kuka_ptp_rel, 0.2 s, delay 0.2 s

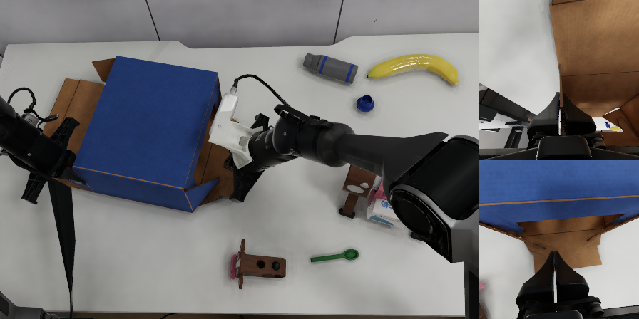R joints 39 120 -70 45 21 -74, 319 41 62, 16 51 -84, 96 -28 1, 0. L joints 18 111 -63 -22 61 -42, 293 325 68, -15 -37 -92, 95 -30 -3, 2. Camera -11 -21 851, 40 5 -92, 1 -100 -5

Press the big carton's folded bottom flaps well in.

R: PTP_REL {A1 2.90, A2 -0.35, A3 1.49, A4 0.81, A5 -2.18, A6 1.30}
L: PTP_REL {A1 -0.04, A2 0.05, A3 -0.09, A4 0.09, A5 0.09, A6 0.15}
L: GRIP(0.0)
